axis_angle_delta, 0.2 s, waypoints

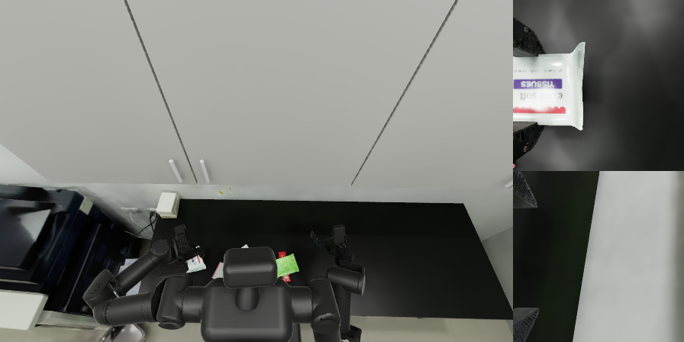R 370 -332 199, 77 21 -60, 25 -97 -2, 108. L 250 305 42, -1 -1 -100, 45 -90 0, 70. Camera -97 -40 1403, 55 3 -83, 2 -100 -1

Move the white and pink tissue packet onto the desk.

left position: 0.1 0.1 0.7; rotation: 0.70 -0.33 -0.63 0.3; gripper: 5.5
